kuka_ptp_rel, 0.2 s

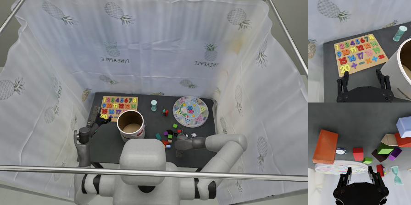R joints 79 44 -128 -107 -64 16 51, 435 -201 63, 61 -3 -79, 4 100 -1, 44. L joints 7 24 -18 -116 -8 57 -32, 471 329 211, 79 -20 -58, -25 -97 -1, 72. Camera -121 -33 1366, 53 2 -85, 4 -100 0

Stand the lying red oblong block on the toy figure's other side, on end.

R: PTP_REL {A1 0.01, A2 0.22, A3 -0.08, A4 1.10, A5 0.43, A6 -2.11, A7 -2.23}
R: GRIP(44.6)
